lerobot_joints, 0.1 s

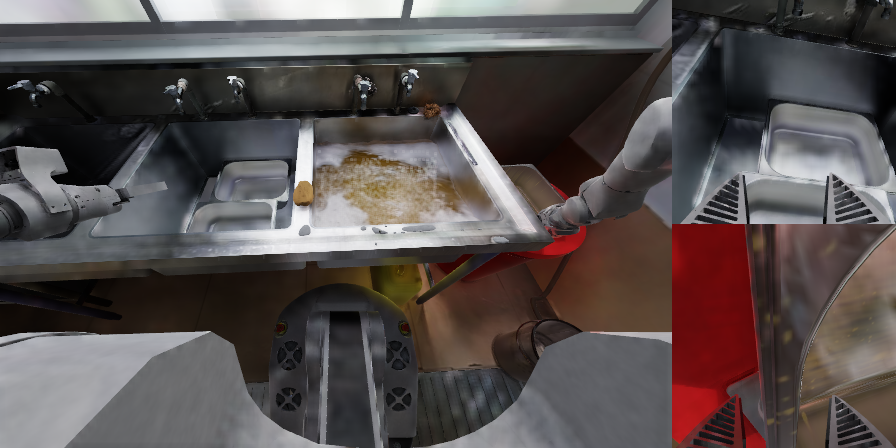R joints 40 -34 156 -63 67 3 -10, 473 -772 -210, 36 -51 -78, 93 8 37, 66. L joints 107 41 -71 -132 -85 57 3, 410 505 64, 79 -3 -61, 8 -98 15, 61. Base. Head 0 57. Camera 44 25 449, 55 0 -83, 0 -100 0
{"right_j1.pos": 39.9, "right_j2.pos": -33.7, "right_j3.pos": 155.6, "right_j4.pos": -62.6, "right_j5.pos": 66.9, "right_j6.pos": 3.1, "right_j7.pos": -10.5, "right_grip.pos": 55, "left_j1.pos": 106.5, "left_j2.pos": 40.8, "left_j3.pos": -70.9, "left_j4.pos": -131.8, "left_j5.pos": -85.1, "left_j6.pos": 56.9, "left_j7.pos": 3.3, "left_grip.pos": 51, "forward.pos": 0.0, "left.pos": 0.0, "turn_left.pos": 0.0, "pan.pos": 0.0, "tilt.pos": 57.0}

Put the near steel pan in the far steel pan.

{"right_j1.pos": 39.4, "right_j2.pos": -33.9, "right_j3.pos": 155.7, "right_j4.pos": -61.8, "right_j5.pos": 66.9, "right_j6.pos": 3.3, "right_j7.pos": -10.2, "right_grip.pos": 55, "left_j1.pos": 106.5, "left_j2.pos": 40.8, "left_j3.pos": -70.9, "left_j4.pos": -131.8, "left_j5.pos": -85.1, "left_j6.pos": 56.9, "left_j7.pos": 3.3, "left_grip.pos": 52, "forward.pos": 0.0, "left.pos": 0.0, "turn_left.pos": 0.0, "pan.pos": 0.0, "tilt.pos": 57.0}
